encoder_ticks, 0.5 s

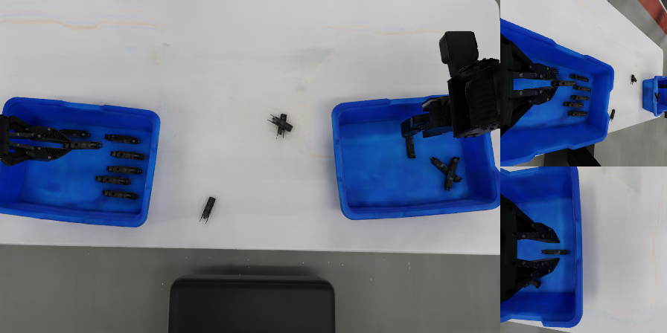R joints -87 -41 106 -55 -124 66 -23, 495 -335 53, 1 0 -100, 6 -100 0, 34. L joints -57 62 -78 -51 32 -24 -71, 450 390 66, 6 -61 -79, -100 -8 -1, 13. Camera 300 8 851, 14 0 -99, 2 -100 0
1056,1586,3258,1422,635,2798,1786,34,1403,2750,1158,1473,2413,1779,1243,13

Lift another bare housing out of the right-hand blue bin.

1063,1607,3266,1468,652,2809,1818,34,1411,2730,1160,1516,2417,1762,1235,0
